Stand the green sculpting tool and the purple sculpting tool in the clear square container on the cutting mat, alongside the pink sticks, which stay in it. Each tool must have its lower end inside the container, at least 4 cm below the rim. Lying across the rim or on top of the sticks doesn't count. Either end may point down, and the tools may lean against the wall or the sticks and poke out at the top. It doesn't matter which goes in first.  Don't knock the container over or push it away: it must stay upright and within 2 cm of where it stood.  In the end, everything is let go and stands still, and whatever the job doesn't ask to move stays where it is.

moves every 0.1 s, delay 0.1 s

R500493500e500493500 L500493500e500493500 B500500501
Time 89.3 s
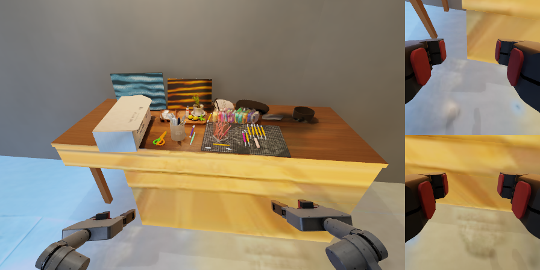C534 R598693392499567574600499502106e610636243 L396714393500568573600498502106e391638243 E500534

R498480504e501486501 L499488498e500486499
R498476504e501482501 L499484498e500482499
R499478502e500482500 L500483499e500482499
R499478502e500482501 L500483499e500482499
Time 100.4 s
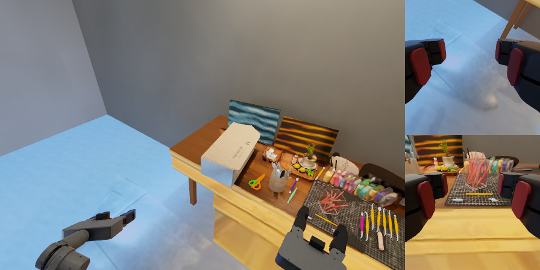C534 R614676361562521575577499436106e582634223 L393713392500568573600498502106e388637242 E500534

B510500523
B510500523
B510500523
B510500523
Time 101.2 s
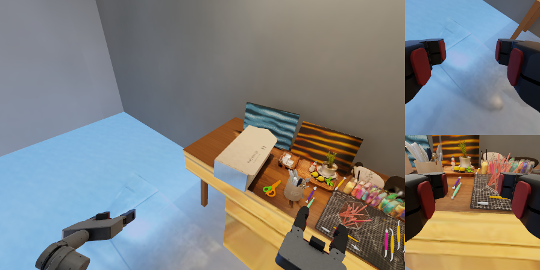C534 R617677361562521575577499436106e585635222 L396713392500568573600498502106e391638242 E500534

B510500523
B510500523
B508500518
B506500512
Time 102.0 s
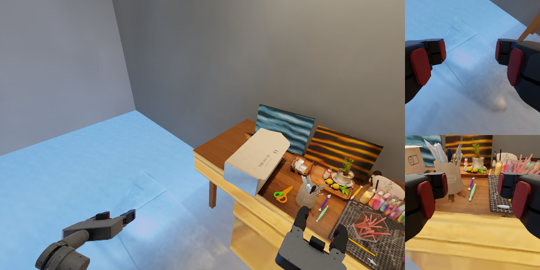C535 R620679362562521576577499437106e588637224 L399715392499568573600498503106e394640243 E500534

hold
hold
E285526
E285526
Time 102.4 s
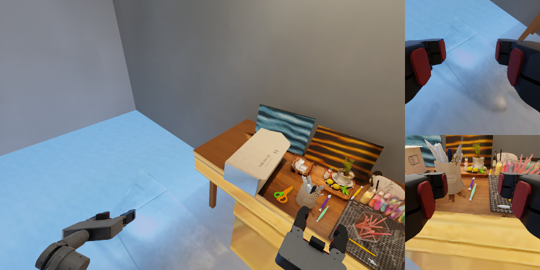C535 R620679362562521576577499437106e588637224 L399715392499568573600498503106e394640243 E495534

E329511
E399501
E470500
hold
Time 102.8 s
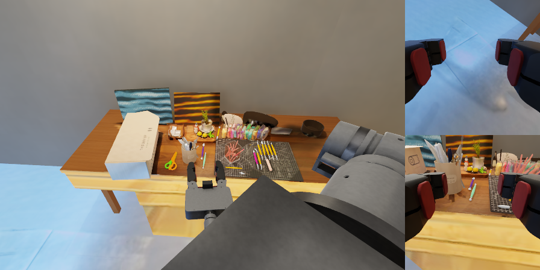C539 R504675405496521598600499504106e572633281 L319712280451568554573498569106e415636166 E457539

hold
hold
R500501506500500500460
R499503511499500500460
R498503514499500500491
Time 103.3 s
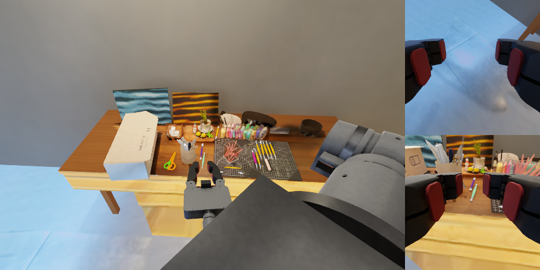C539 R502676406495521598600500505059e572633283 L318712279450568553572498569106e416636165 E457539

R499503514500499500474e502504521
R499502510e504503522
R500504511500500499515
R499504513
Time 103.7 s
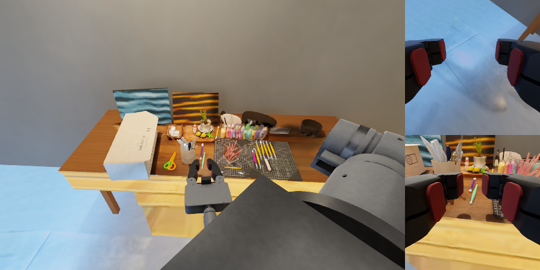C539 R502677412494521598600499506046e573634289 L318712279450568553572498569106e416636165 E457539

R498504513
R499505513500500500518
R500503510e501501516
R500504510500500500505e501501518
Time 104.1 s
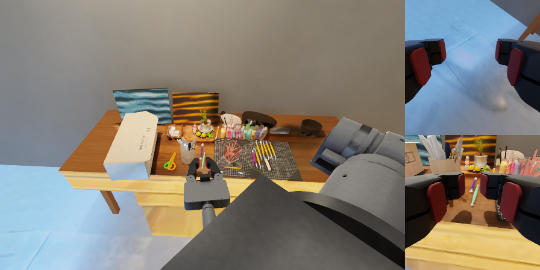C539 R501679417494521598600499506036e571635293 L318712279450568553572498569106e416636165 E457539

R499506512500500500515
R498506512
R499505511
R499507510500500500515
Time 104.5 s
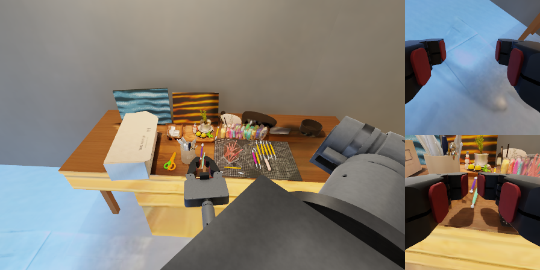C539 R500681421494521598600499506038e570635299 L318712279450568553572498569106e416636165 E457539

R500509510
R500508509
R499510506500500500512e498499512
R499512504e497499512
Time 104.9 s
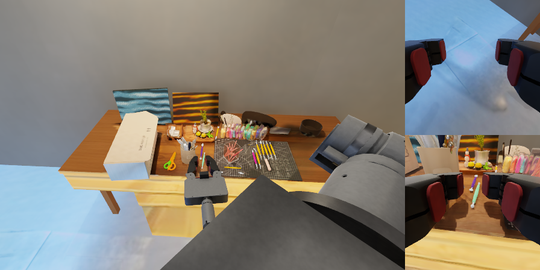C539 R500685425494521598600499506047e568635302 L318712279450568553572498569106e416636165 E457539

R501509503
R500507501500500500515
R500509500
R500506500500500500460
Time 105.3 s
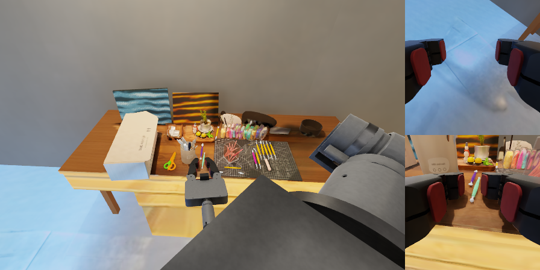C539 R501690426494521598600499506037e567635305 L318712279450568553572498569106e416636165 E457539

R499501500500500500471
hold
hold
R500494500
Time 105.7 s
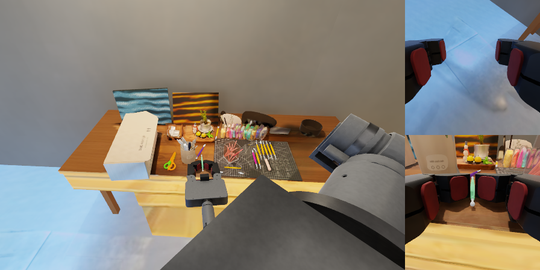C539 R501691426494521598600499506002e566635305 L318712279450568553572498569106e416636165 E457539

R500488500
R501483499e511500503
R501478497e513500502
R502471494
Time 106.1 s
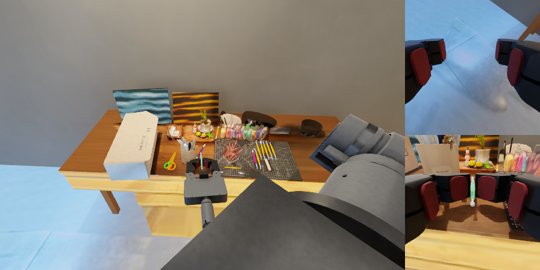C539 R500685426494521598600500506002e568635305 L318712279450568553572498569106e416636165 E457539

R502466493
R501480496
R501495499
hold
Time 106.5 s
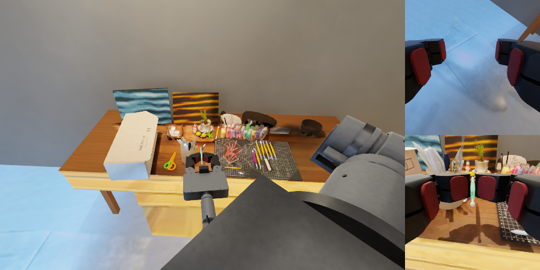C539 R500674424494521598600500506002e572635304 L318712279450568553572498569106e416636165 E457539

hold
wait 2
R502497500498499505499
R503494500497498510499
R505490501494496515499
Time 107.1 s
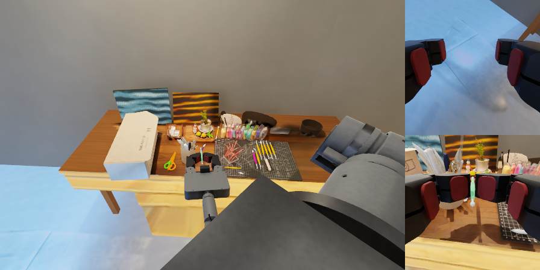C539 R500674424492522597600505507002e576635303 L318712279450568553572498569106e416636165 E457539

R507488501492495518499
R508486501491494521499
R510485502489493523499
R512486502487492522499
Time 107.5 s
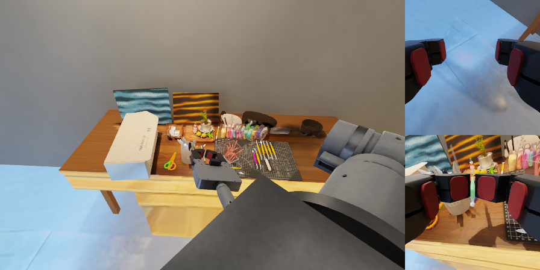C539 R503669424477530593593534512002e595632303 L318712279450568553572498569106e416636165 E457539

R513487502487492521499
R513489501485492520499
R512488501485492519499
R513489502484492518499
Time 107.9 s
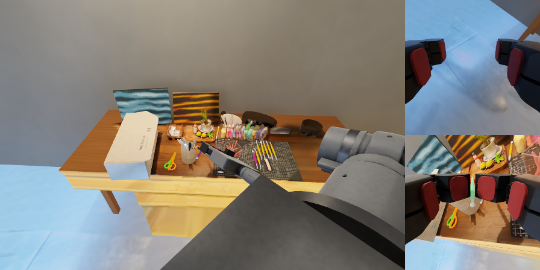C539 R509663426457537582576564512002e620620307 L318712279450568553572498569106e415636165 E457539

R512488502483491518499
R514490501481491516499
R514489501480491515499
R514489502478492514499
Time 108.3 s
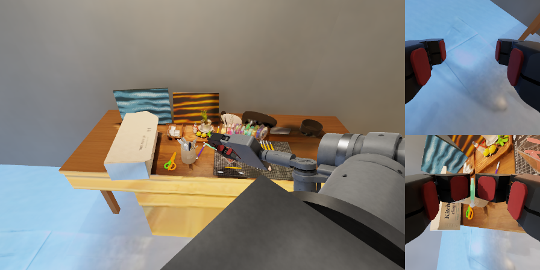C539 R515658427437542565556583500002e639599315 L318712279450568553572498569106e415636165 E457539

R514488502477492512499
R516490504477494508499
R514488503475495507499
R514489503475498504499
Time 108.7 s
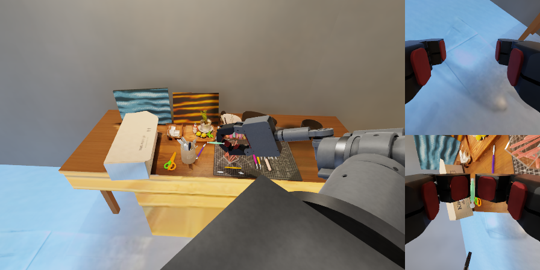C539 R521655428424550542543587474002e645572331 L318712279450568553572498569106e415636165 E457539

R512487501474500501499
R515490503475504497499e465430541
R515487504476506496499
R516491504477510494499
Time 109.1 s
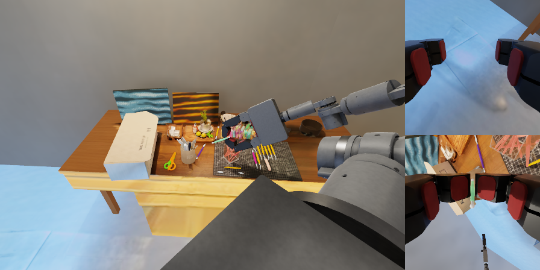C539 R528651429425562523540571442002e634545350 L318712279450568553572498569106e416636165 E457539

R515495500477512492499
R516492502480514492499
R516492503482516492499
R516493503483517491499
